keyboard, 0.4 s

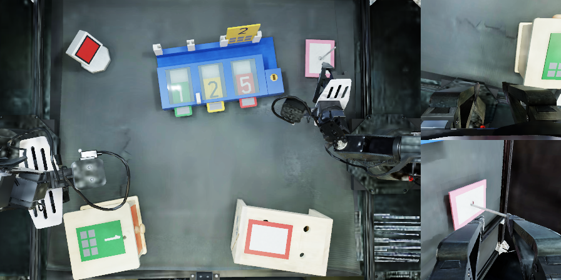R 285 753 199, -1 54 84, -4 -84 54, 27. L -282 648 -46, 0 100 -1, 20 0 -98, 29. Camera 853, 2 100 5, 100 -2 0

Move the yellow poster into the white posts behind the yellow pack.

R> a38 r16 w17 k11 q1 l1
